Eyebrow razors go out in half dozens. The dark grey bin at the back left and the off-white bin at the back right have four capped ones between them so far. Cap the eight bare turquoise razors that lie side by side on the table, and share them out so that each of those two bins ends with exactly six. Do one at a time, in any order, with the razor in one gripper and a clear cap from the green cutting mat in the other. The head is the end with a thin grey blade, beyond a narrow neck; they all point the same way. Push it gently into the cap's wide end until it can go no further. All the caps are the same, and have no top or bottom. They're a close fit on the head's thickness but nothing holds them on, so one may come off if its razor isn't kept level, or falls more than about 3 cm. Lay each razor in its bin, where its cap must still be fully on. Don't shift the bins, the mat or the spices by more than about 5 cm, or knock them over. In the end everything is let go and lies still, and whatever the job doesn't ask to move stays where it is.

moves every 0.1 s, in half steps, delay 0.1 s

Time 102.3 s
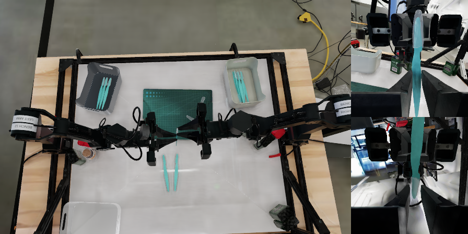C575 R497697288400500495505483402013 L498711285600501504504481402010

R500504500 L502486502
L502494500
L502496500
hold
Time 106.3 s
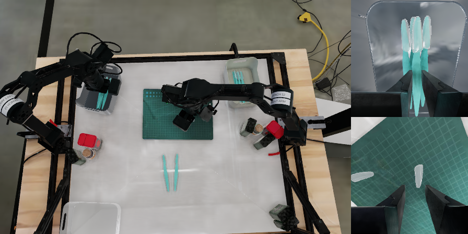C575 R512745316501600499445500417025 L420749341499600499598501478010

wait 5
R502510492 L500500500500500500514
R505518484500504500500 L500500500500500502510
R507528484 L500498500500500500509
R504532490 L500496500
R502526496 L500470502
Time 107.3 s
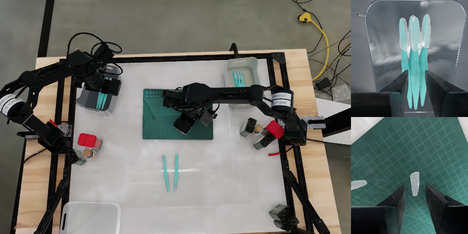C575 R512749314501600499443500418025 L420749341499600499598501478020

R500518500 L500446500
R500510500500500500493 L502406498
R500506500500500500493 L504380494
R502504500500500500478 L534404461500494500500
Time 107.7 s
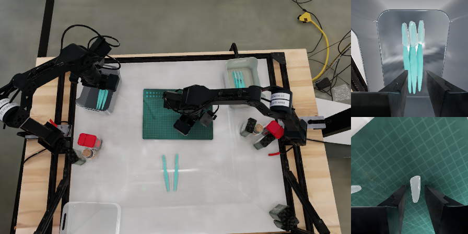C575 R512752313501600499443500418021 L421735341499600499597501478021

R502500502500500500481 L559446427500490500500
R502502500500500498488 L576484405500486500500
R500500498500500500488 L580500401500486500500
R500496500500500500488 L581510397500486502500
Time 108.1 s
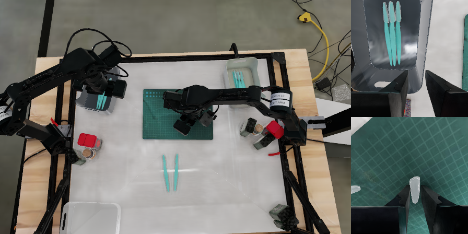C575 R512752314501600499443500418013 L433725327499600499599501484021

R500490502 L581508397500486500500
R500476500 L581510397500486500500
R500466500 L583508398500486500500
R500462500 L583508400500486500500
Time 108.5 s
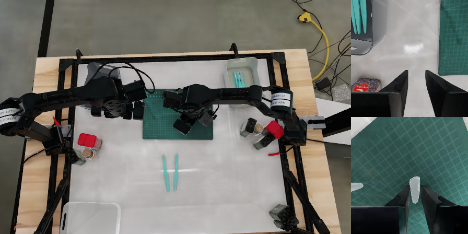C575 R512749314501600499443500418013 L449727306498600500600502493021

R500464500 L583508400500486500500
R500478500 L583510400500486500500
R500492500 L583512398500486500500
L581524399500488500500
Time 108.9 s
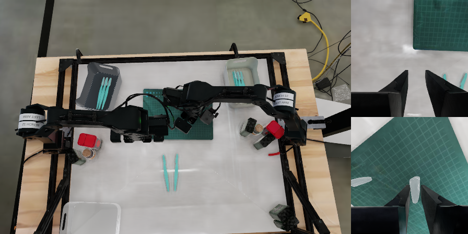C575 R513744313501600499443500418013 L466730285498600500600502503021

L578532401500488500500
L574552407500490500500
L570564413500490500500
L551560436500494500500
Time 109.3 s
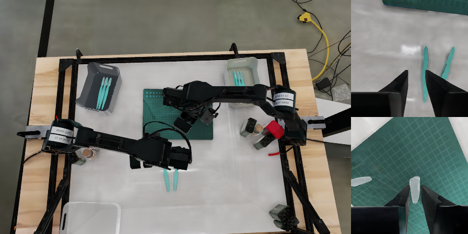C575 R513744313501600499443500418013 L480736268497600501600502510021

L536546458
L517522483
L506508494
hold
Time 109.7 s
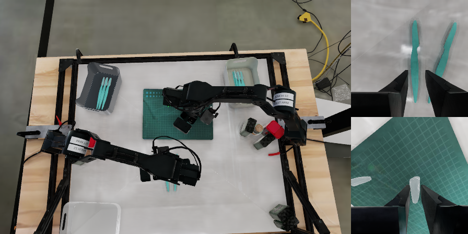C575 R512744313501600499443500418013 L487746258497600500599503512021

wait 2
L500510498
L498522498
L498530500
L498532502
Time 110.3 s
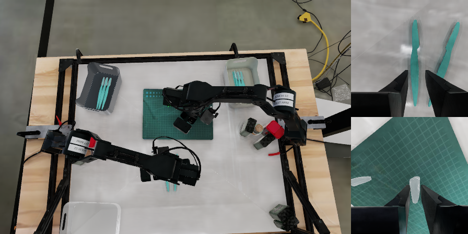C575 R512744313501600499443500418013 L487748258498600500599502512021

L498526500
L500516500
L500508500
L498506502
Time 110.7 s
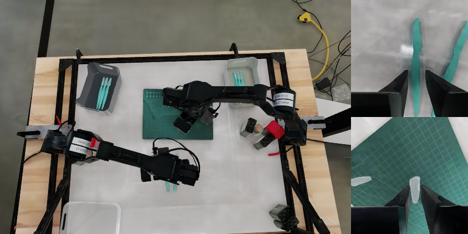C575 R512744313501600499443500418013 L487753258498600500599502512021

L498504500502500500479
L498506502500500502479
L496506502500500502490
L498504502500500502491
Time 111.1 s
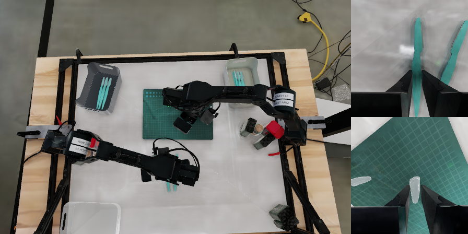C575 R512744313501600499443500418013 L488753258499600501599501512010

L496504502502500502491
L496504500
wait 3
R502482500500498506490 L498484500500502498491
R504464498500496510490 L496466500500504496491
R503434488501492532490 L498438510503522476491
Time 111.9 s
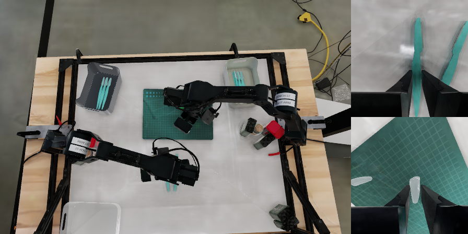C575 R513743313500600499443499418013 L487753259498600501599502512010

R499416478502486552490 L503418516504538458491
R493422468503484560490 L509434522510546448491
R490436466503484560490 L513454527514546447491
R490444466505484560490 L511472531520546447491
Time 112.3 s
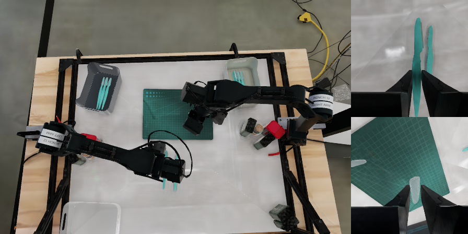C575 R512727309466594499455482413013 L487740262525597502596475486010

R488440465505484562490 L513474529522546445491
R490440466507486562490 L513476529528542445491
R492442464509488560490 L513476529530540447491
R492440464511490561490 L515476529536536448491
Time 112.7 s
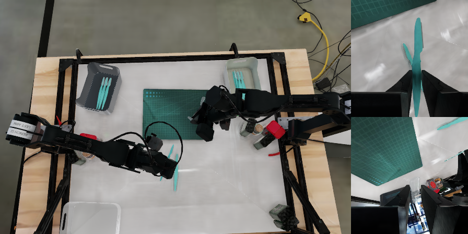C575 R511717303434575497472471408013 L489736267556583503576451457010

R492438466511490561490 L513476531538534446491
R491438468513492561490 L511476529540530446491
R489440468515494561490 L511476529542526448491
R471450467513496561490 L513472529546522448491
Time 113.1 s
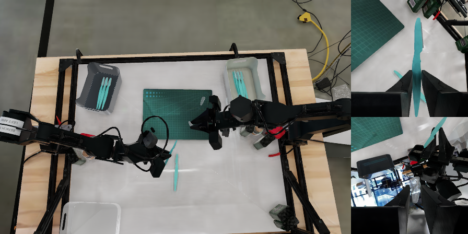C575 R509705295409541495492470405013 L492732273582557504541445428010

R454458464513498563490 L513470531548518446491
R447476472510498544490 L515466533550512446491
R451496484507500526490 L519458531550510448491
R470506495504500508490 L521456527540504460491
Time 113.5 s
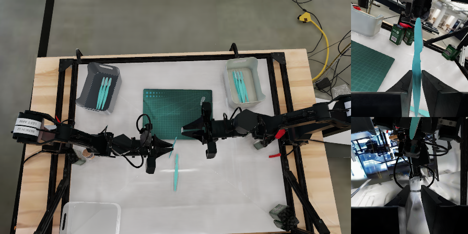C575 R500697288400502495504479402013 L495726280598518505510466407010

R490498498 L519462521527502473491
L512476511511500486491
L504490504502500494491
hold
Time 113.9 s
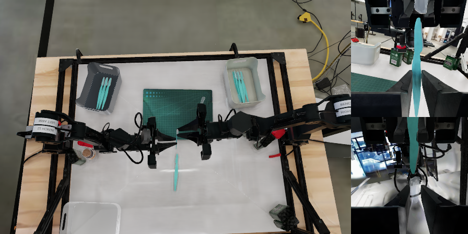C575 R497698288400500495505480402013 L498720283600501504504481402010

hold
L500496502
hold
L500496502
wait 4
L504496500
L506494500
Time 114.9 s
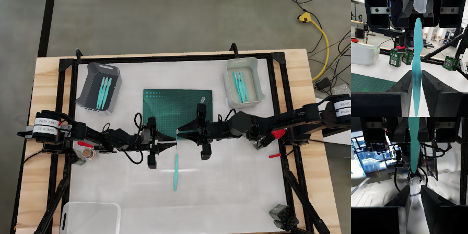C575 R497698288400500495505480402013 L498720283600500504504480402010

L506490500
L502494500
L498498500
L496496500
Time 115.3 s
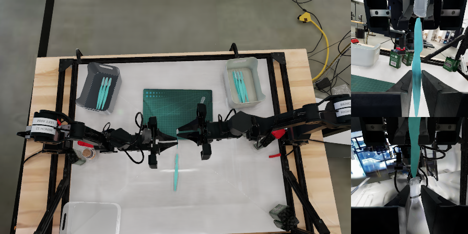C575 R497698288400500495505480402013 L499719283600500504504480402010

L496498500
L494500498
L498498498
L502496500
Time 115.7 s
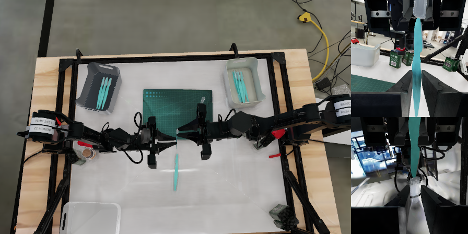C575 R497698288400500495505480402013 L498719283600501504504480402010

L504498500
L506498500
L502498500
L498496500
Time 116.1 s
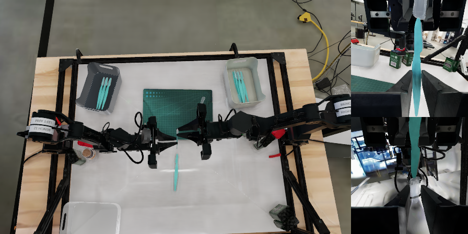C575 R497697288400500495505480402013 L498718284600501504504480402010

L498496500
hold
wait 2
L500492502
L500484504
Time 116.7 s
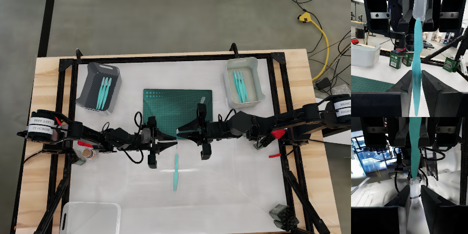C575 R497697288400500495505480402013 L498718284600501504504480402010

L500474504
L500468506
L500468506
L500470506
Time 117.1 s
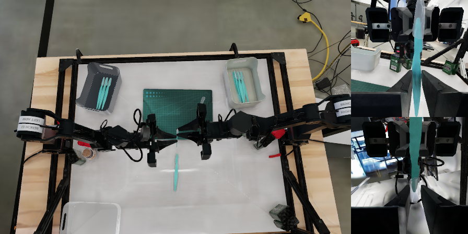C575 R497698288400500495505480402013 L498713285600501504504480402010

L500474504
L502482502
L502490500
L500494500
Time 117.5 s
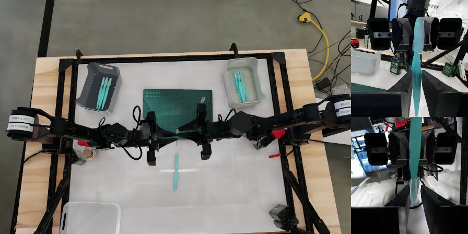C575 R497697288400500495505480402013 L498709285600501504504480402010

L500496500
hold
L500496500
L500496500
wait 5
R500502502498500500514
R500500500500500500513
R502500500500500500511
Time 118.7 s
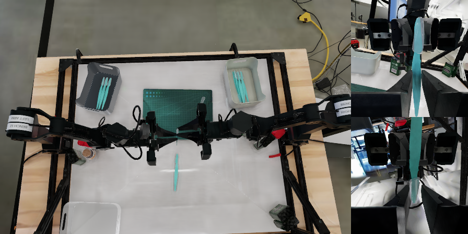C575 R497698288400500495505480402019 L498708285600500504504480402010

R504496500 L500504500
R530498501482500495500 L476508509509494512491
R554500502464500488500 L451506518519488519491
R560510511439504479500 L428508537518478535491
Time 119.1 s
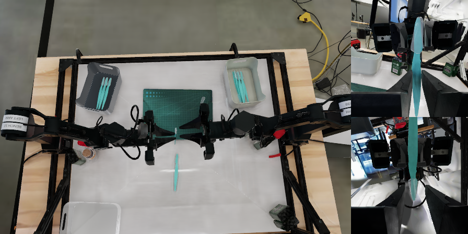C575 R499697288400501495504477403025 L497708286600502505505481402010

R555516516421506472500 L416510552512468545491
R541522522413512470500 L415516560500460548491
R529524521413514470500 L421514565494458544491
R517522523415518470500 L423512567488456540491
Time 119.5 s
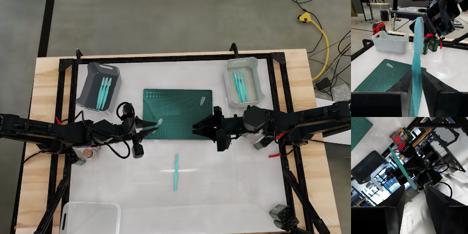C575 R511701292402520496488428431025 L479710297590532529531496405010

R513524525415522470500 L419512570484454537491
R509526524417528470500 L415514570478452537491
R509524526419532470500 L413514572474450535491
R507522526421536470500 L411514574471450533491
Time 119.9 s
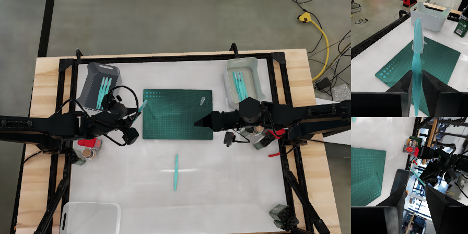C575 R513706297408538497463408485025 L463712311566558549561498421010

R509524526421538470500 L407516576469450531491
R507524526423544471500 L403520576465452528491
R507524526425548471500 L400524578463452528491
R507524524429550471500 L402526578459454524491
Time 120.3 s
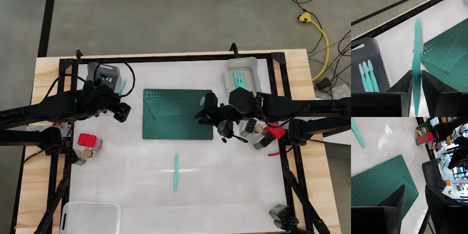C575 R515711302417556497449427545025 L443715326533580550585498447010

R509524526431554471500 L400530580455456522491
R509526526435558471500 L419552560449466522491
R507524526437560471500 L442572541447476522491
R509526528439564469500 L471598517447486518491
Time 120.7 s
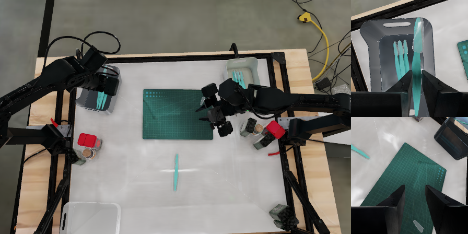C575 R517717308429571497465468588025 L426724340508596527596500474010

R509524526443566469500 L490614502447492514491
R507526526447570472500 L500600494468498509491
R507526526451574472500 L500576498488500501491
R509526528455576470500 L500546500
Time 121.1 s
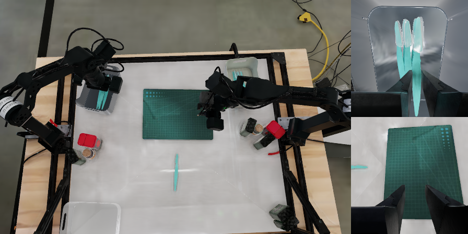C575 R519722313445583497509509599025 L423743341499600499598501479010

R511526529457578470500 L500528500
R507528528463580472500 L500514500
R507528528467580473500 L500508498
R509530528471582471500
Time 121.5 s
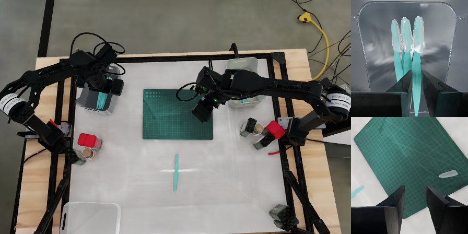C575 R520728318463593498562527574025 L423749341499600499598501479010

R511530529473584471500
R511536531479586471500
R509538532483586471500
R510544534489588471500
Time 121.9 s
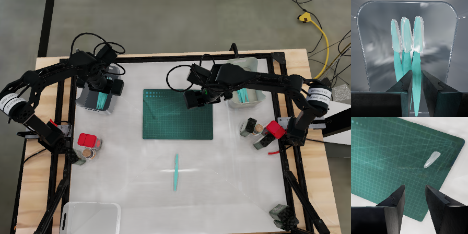C575 R522735324482598498596518522025 L423749341499600499598501479010

R512548535491588474500
R509542528497568480500
R505534522499550486500
R499516512500524492500
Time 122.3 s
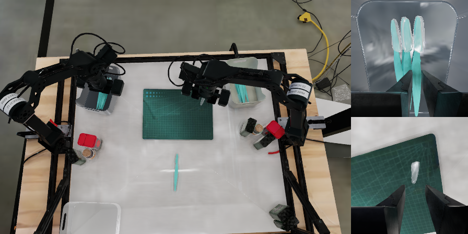C575 R524743330499600499595501469025 L423749341499600499598501479010

R500506504500508498500
hold
hold
hold
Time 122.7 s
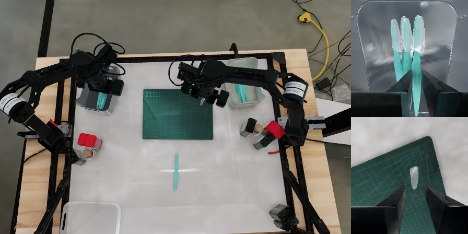C575 R524745331501600499592499462025 L423749341499600499598501478010

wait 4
R504510504 L498500500500500502514
R504520506 L500500500500500502511
R506530506 L500498500500500500509
R504532504 L500496502
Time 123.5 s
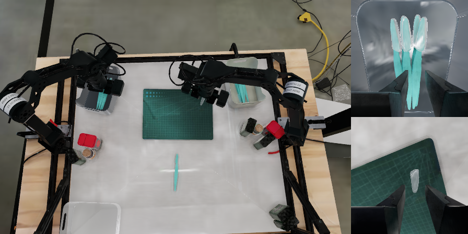C575 R525747332500600499592499462025 L423749341499600499598501478020

R502526500 L500470500
R502518500 L500444500
R502510500500500498493 L502402498
R502506500500500500493 L504378494
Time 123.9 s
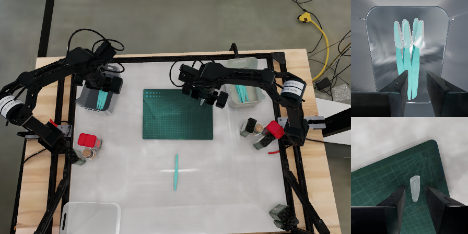C575 R525752332501600499592499462024 L423741341499600499598501478021

R500504498500500500478 L538406458500496500500
R500502498498500500481 L567450423500494500500
R500500500498500500489 L586488406500492500500
R500502500500500500488 L590500402500492500500
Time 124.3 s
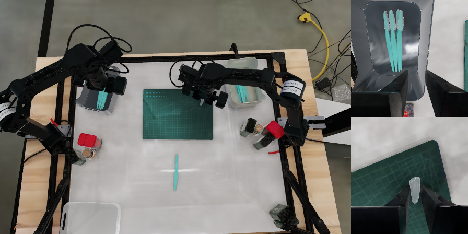C575 R525752333501600499593499462013 L433726331499600499598501480021

R500496500500500500488 L591508400500492500500
R502490500 L590508402500492500500
R500476498 L590510402500492500500
R500468498 L590510402500494500500
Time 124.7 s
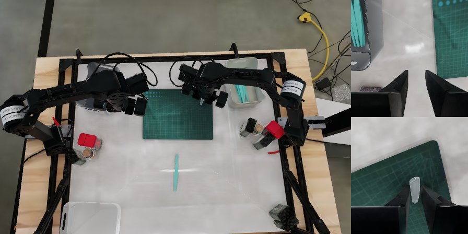C575 R525751333500600499593499462013 L451727311498600500599501485021

R500464500 L592508402500492500500
R500464500 L592508402500492500500
R500478502 L590510402500492502500
R500494500 L591510400500492502500
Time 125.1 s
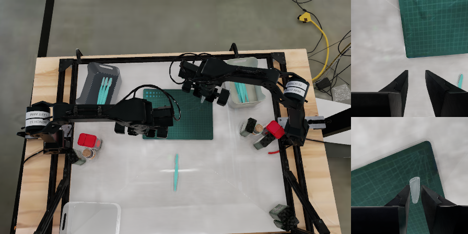C575 R525745333501600499593499462013 L468729293498600500599502489021

L588522402500494500500
L586532404500494500500
L582552410500494500500
L582564416500494500500
